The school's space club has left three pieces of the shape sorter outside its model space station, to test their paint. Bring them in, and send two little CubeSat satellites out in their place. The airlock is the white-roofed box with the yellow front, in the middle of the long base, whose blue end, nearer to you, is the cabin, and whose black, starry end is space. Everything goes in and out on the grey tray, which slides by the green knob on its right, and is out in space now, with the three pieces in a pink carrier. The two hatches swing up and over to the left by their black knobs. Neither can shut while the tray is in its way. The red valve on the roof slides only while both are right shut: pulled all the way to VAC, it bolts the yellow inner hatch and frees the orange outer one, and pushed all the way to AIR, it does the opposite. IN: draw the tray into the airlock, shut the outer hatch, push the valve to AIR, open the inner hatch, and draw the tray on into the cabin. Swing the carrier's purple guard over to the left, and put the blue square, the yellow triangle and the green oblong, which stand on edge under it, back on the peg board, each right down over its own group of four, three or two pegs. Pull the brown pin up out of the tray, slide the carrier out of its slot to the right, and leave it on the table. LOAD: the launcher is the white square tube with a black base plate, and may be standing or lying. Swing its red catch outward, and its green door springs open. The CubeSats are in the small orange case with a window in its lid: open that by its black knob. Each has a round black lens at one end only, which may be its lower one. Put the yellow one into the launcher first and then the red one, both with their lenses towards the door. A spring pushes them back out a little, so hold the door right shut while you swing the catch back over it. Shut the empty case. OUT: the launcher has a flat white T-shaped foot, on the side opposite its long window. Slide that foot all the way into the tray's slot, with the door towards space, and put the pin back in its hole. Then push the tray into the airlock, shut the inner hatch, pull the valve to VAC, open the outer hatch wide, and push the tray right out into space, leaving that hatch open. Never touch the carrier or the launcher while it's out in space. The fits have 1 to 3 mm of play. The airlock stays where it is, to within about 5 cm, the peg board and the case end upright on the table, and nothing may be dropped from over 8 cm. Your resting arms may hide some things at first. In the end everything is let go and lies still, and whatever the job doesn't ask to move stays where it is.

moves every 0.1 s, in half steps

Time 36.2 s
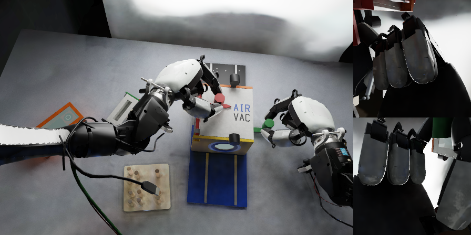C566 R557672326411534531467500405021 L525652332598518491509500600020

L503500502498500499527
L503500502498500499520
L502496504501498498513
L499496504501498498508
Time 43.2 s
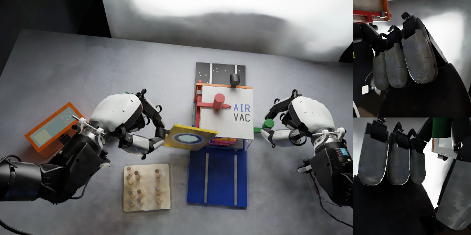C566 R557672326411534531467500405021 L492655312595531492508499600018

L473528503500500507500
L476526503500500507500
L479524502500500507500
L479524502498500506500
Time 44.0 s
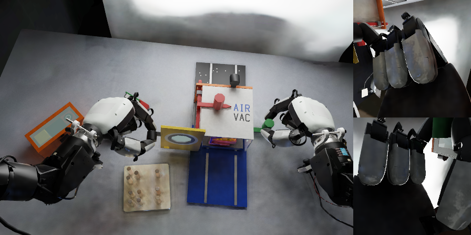C566 R557672326411534531467500405021 L488660313594533492508500600018

L496506502
L497506501
L497506501
L497504501
L499504502
hold
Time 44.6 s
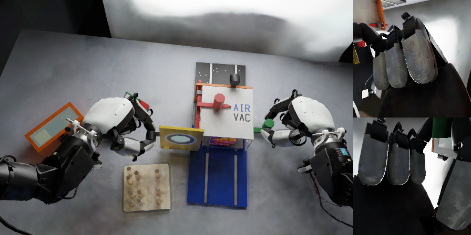C566 R557672326411534531467500405021 L487660313594534492508500600018

hold
hold
hold
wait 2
R498498472 L502498501501500498525
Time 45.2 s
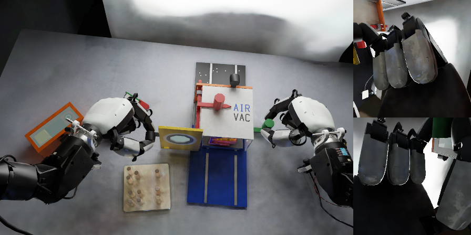C566 R557672326411534531467500405021 L487661313593535492508500600019

R494498445 L502498501501500498525
R494498425 L503496499501500498518
R494498418 L502496501501500498511
R497498442 L500496500501500498507
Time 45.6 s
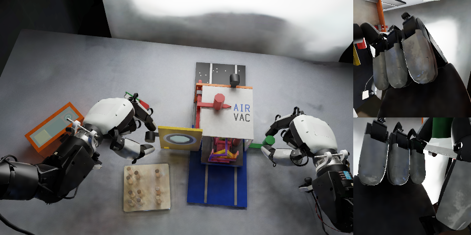C566 R556672314411534531467501406021 L487661313594534492508500600033

R497498442 L493488500500500500506
R496500436 L488482499500500500505
R495498443 L486482500
R496498449 L483482503
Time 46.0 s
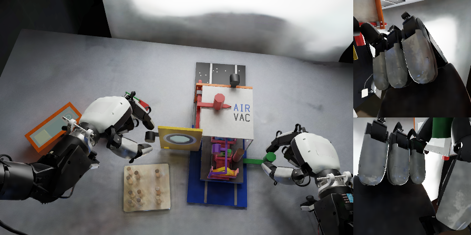C566 R556672305411534531467501406021 L486659313594534492508500600034

R496498453 L483482503
R498498457 L484482501
R498498464 L484484501
R498498472 L487488501
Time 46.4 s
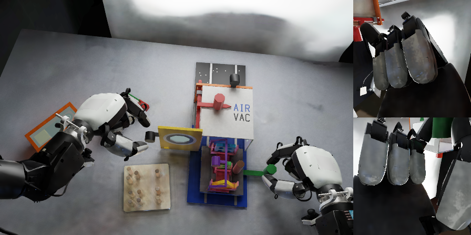C566 R555672297411534531467501406021 L484656313594534492508500600034

R498498482 L490492500
R499498484 L493494500
R498498482 L493494500
R498498482 L493494500
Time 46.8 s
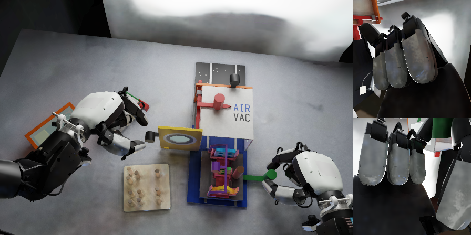C566 R555672294411534531467501406021 L483655313594534492508500600034

R498498482 L493492500
R497498483 L494494498
R499498487 L496494499
R499500494
